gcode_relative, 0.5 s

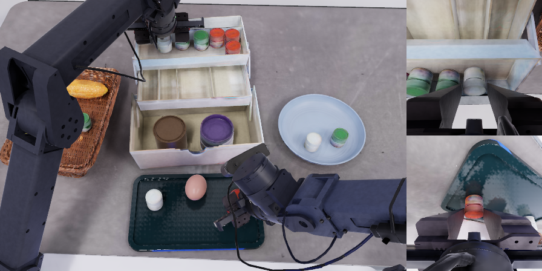R 204 -64 37, 45 34 -83, -58 82 2, 33. L 521 107 164, 52 8 -85, -11 99 2, 35. Camera -102 -8 715, 56 3 -83, 4 -100 0

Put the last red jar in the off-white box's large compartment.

T1 G91 G1 X18.7 Y2.1 Z40.4 A-0.3 B-0.2 C-2.0 S19.1
T2 G91 G1 X-4.3 Y0.9 Z7.5 A0.0 B0.0 C0.0 S37.4
